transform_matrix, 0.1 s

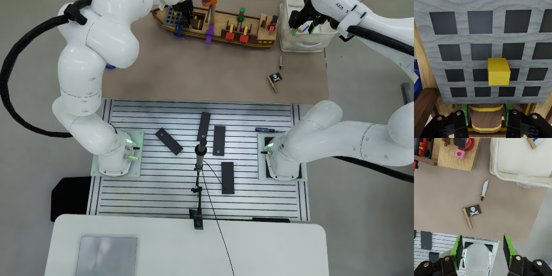R 387 -380 253, 0 0 -100, 18 -98 0, 62. L 593 67 30, -3 -18 -98, 99 -17 0, 47. Camera -240 -26 1003, 25 0 -97, 3 -100 1
right matrix: 0.984 0.178 -0.002 0.387 0.178 -0.984 -0.002 -0.380 -0.002 0.002 -1.000 0.253; gripper: 0.062
left matrix: 0.164 0.986 -0.032 0.593 0.969 -0.167 -0.180 0.067 -0.183 -0.001 -0.983 0.030; gripper: 0.047

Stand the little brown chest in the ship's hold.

left matrix: 0.164 0.986 -0.031 0.593 0.969 -0.167 -0.181 0.067 -0.184 -0.001 -0.983 0.030; gripper: 0.062
